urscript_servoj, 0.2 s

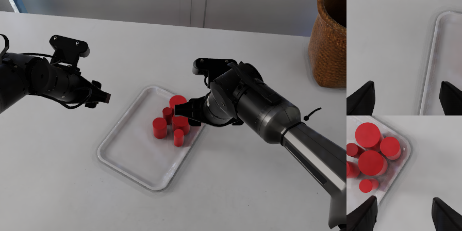R joints 39 105 -82 -9 53 32, 370 -66 148, 35 8 -93, 15 -99 -3, 58. L joints -11 94 -63 -7 34 2, 397 216 151, 49 -10 -87, -20 -98 0, 66. Camera 0 -29 730, 53 7 -85, 13 -99 0
servoj([0.6750, 1.8322, -1.4338, -0.1564, 0.9164, 0.5587]) # right
rq_move(108) # right
servoj([-0.1948, 1.6470, -1.1023, -0.1143, 0.6016, 0.0324]) # left
rq_move(87) # left

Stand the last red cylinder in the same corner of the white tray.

servoj([0.6453, 1.7938, -1.3934, -0.1433, 0.8994, 0.5088]) # right
rq_move(106) # right
rq_move(85) # left
